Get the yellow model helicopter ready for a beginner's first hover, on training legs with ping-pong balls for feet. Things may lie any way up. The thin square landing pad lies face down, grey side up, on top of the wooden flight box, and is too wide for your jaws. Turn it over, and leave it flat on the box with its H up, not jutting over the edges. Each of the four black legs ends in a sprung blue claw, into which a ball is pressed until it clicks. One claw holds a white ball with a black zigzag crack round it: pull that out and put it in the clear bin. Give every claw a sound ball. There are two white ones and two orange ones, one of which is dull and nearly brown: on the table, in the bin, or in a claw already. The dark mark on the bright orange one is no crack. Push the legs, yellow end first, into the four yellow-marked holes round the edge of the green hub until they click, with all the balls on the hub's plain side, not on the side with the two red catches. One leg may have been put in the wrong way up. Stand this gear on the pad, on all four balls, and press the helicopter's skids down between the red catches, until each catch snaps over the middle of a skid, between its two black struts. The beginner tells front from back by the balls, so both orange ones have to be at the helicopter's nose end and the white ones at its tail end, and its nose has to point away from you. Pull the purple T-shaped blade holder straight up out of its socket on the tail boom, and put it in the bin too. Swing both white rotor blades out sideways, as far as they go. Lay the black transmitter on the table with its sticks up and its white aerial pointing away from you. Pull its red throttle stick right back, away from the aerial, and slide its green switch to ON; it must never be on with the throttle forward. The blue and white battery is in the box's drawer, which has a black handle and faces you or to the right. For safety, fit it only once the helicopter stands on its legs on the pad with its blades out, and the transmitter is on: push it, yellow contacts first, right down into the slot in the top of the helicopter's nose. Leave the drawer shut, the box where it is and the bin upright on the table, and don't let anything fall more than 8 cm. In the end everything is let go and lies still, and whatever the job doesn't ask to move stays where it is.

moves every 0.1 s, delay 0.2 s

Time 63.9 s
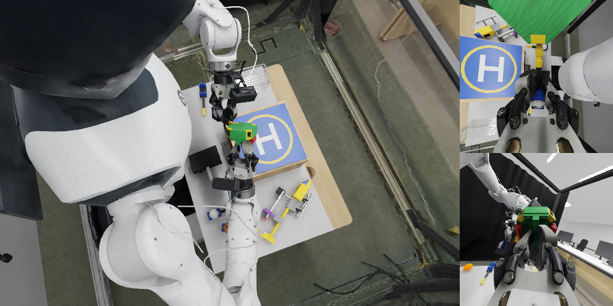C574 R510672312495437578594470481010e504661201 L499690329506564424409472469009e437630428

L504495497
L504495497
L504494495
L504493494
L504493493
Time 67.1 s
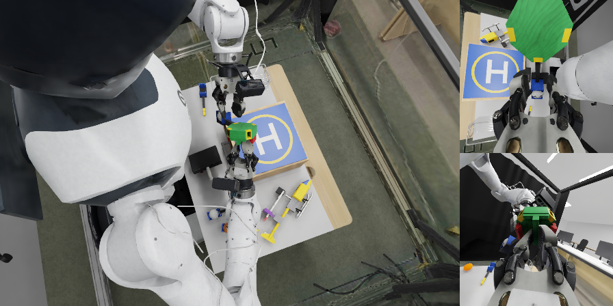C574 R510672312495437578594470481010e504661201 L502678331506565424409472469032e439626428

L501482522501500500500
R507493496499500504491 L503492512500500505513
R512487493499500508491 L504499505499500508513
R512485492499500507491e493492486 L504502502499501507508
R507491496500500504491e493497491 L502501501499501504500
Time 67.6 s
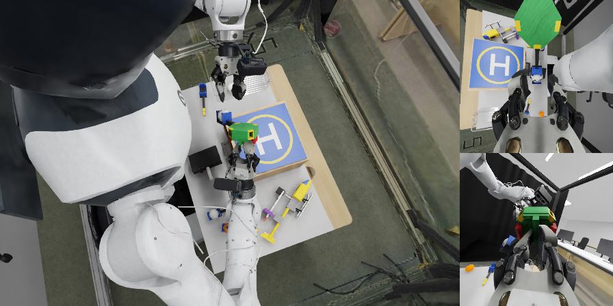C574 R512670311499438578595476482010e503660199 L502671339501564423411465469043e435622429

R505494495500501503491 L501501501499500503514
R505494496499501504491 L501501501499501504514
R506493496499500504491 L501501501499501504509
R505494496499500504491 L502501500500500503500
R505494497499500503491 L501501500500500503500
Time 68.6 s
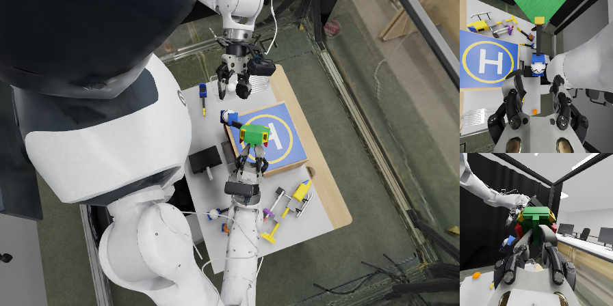C574 R518663307507440579598488482010e501655193 L503672340492562422416454472058e440623428

Re496502499
hold
hold
hold
hold
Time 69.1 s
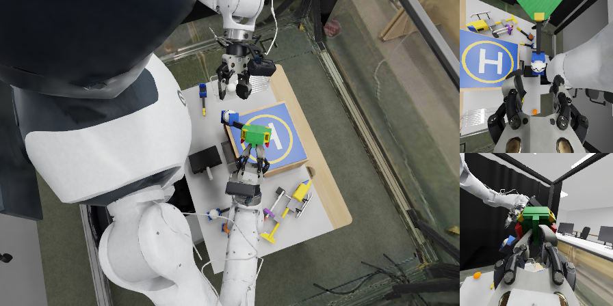C574 R518663307508440580598488482010e501654192 L503672340492562422416454472058e441623428

hold
L498509492497499500500
L496516485495498499500
L493515487496499501500
L495511488
L498510488
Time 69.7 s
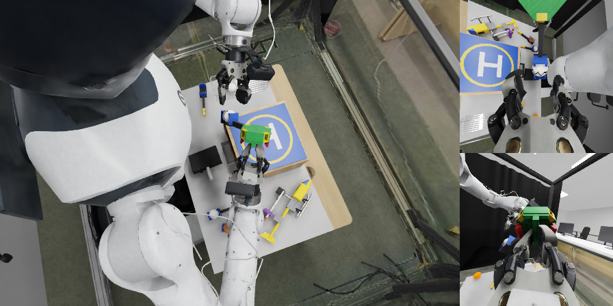C574 R518663307508440580598488482010e501654192 L502676336494558419416453472058e441625428

L497509488
L497505492
L498504494
L498505494
L498505493
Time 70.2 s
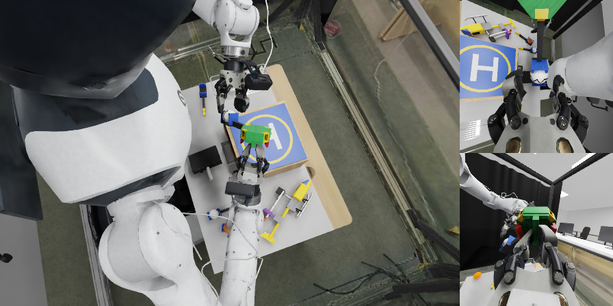C574 R518663307508440580598488482010e500654192 L502679332494558419416453472058e442628427

L498505493
L498505493
L498505493
L498503496500500500460
L498501498500500500460
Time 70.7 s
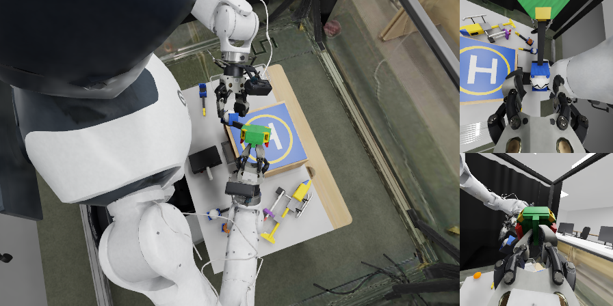C574 R518663307508440580598488482010e500654192 L502682329494558419416453472058e444629427

L499501499500500500460
L499501500500500500461
L499501500500500500462
L499501500500500500462
hold
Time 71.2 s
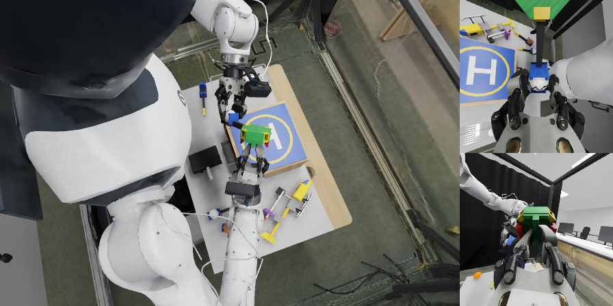C574 R518663307507440580598488482010e500654192 L501682328494558419416453473039e444629427

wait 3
L501497503
L502494505
L503490510
L504488514
L505485521
L506482525
L506489517
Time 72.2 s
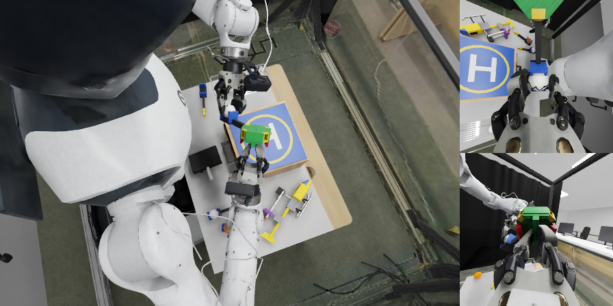C574 R518663307507440580598488482010e500654192 L501677333492558419416452474039e442627427

L504495506
L502498501
L502498501
L502498500
L502498500
L501498500
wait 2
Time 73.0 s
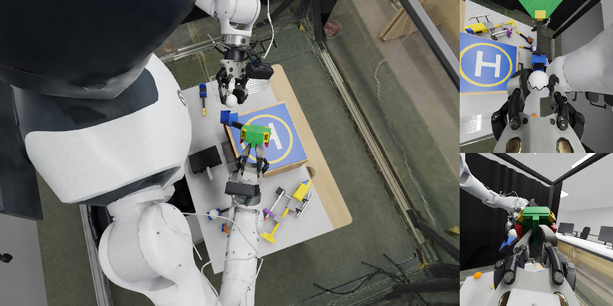C574 R518663307508440580598488482010e500654192 L502675338494558419416453473039e440624428

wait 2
L504511511504500499490
L508521521508501499490
L509526525509501499490
L509526524509501499490
L509526525510500499490
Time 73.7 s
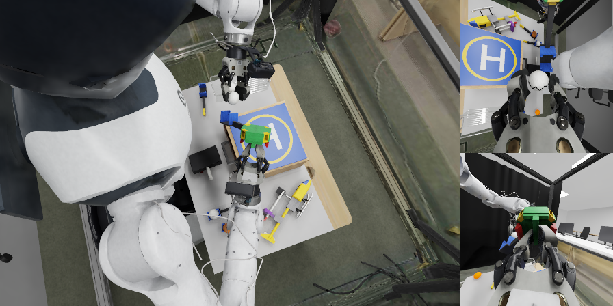C574 R518663307508440580598488482010e500654192 L505681344494565424415457470039e440625428

L509526524510500499490
L508526524509501499490
L507527524509501500490
L507527524509501500490
L508527524509501500490
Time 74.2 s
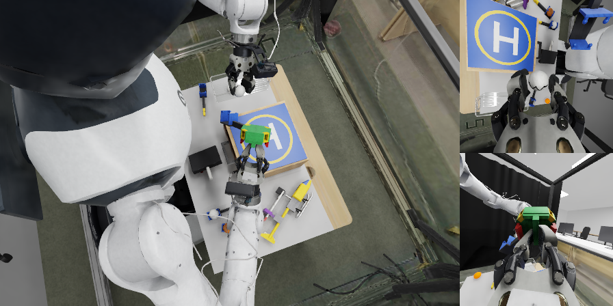C574 R518663307508440580598488482010e500654192 L510694358495578437414465463039e443626427

L508527525509501500490
L507527524509501499490
L507527524510501499490e504511496
L506527523509501500490
L508526523508501500490
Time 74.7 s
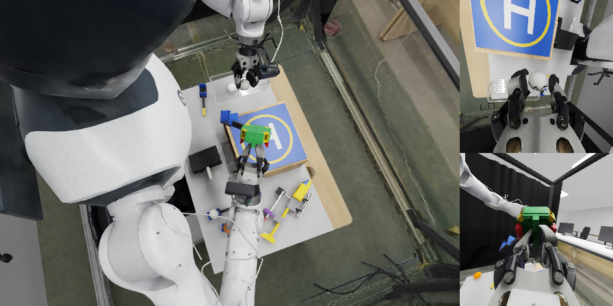C574 R518663307508440580598488482010e500654192 L515708372496589454412475459039e446629426

L508526524509501499490
L507526524509501499490
L506527523509501500490
L507527523509500500490
L507527523509501500490
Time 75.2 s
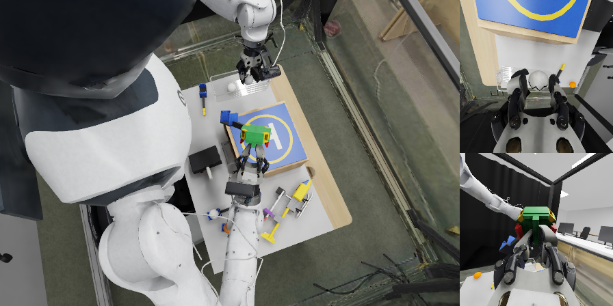C574 R518663307508440580598488482010e500654192 L520719384498595468411483457039e450633423

L506527523509501500490
L506527523509501500490
L506527523509501499490
L505525521508501499490
L502517513505500501490e510499496
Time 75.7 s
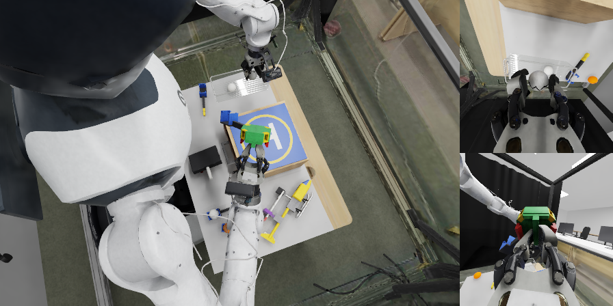C574 R518663307508440580598488482010e500654192 L525732397500599485410493457039e454637420

L501515510504500501490e510497496
L504513513505501499490
L503512512505501500490
L501511509504500500490
L500510506
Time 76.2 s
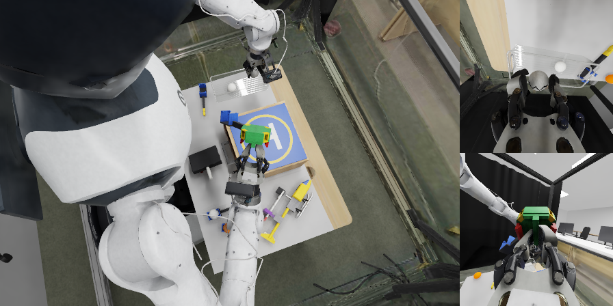C574 R518663307508440580598488482010e500654192 L527739404500600494410498457039e458638418

L499509505502500501490
L500507505e508496498
L499507504502501500490e507494498
L501505507503501500490
L501506505
